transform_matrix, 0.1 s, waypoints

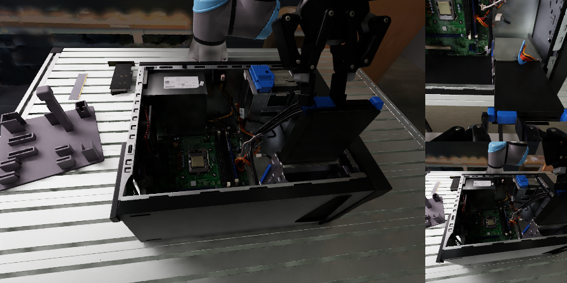R 556 69 301, 59 0 -80, 1 100 0, 39. Camera 755 -111 474, -60 13 -79, 12 99 7
matrix: -0.805 0.007 0.594 0.556 0.008 1.000 -0.001 0.069 -0.594 0.004 -0.805 0.301; gripper: 0.039

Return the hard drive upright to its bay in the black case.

matrix: -0.802 0.004 0.597 0.555 0.006 1.000 0.002 0.070 -0.597 0.005 -0.802 0.284; gripper: 0.000
